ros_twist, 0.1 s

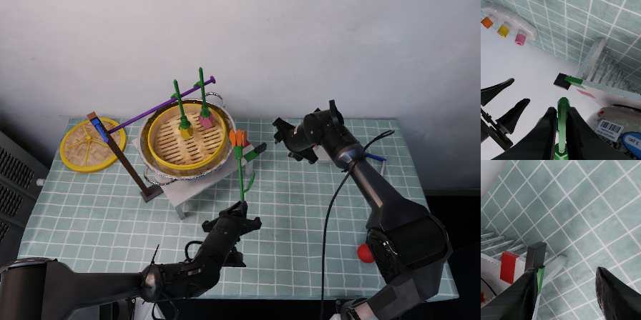R 407 -135 186, 34 21 -92, -60 -70 -38, 43. L 230 -13 184, 80 -34 -50, 9 88 -47, 7. Camera -17 -15 849, 50 1 -87, 1 -100 0

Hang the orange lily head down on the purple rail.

right_twist: {linear: {x: 0.082, y: -0.056, z: -0.043}, angular: {x: 0.14, y: 0.20, z: -0.50}}
right_gripper: {position: 0.044}
left_twist: {linear: {x: 0.006, y: 0.040, z: 0.064}, angular: {x: -0.38, y: 0.10, z: 0.38}}
left_gripper: {position: 0.000}
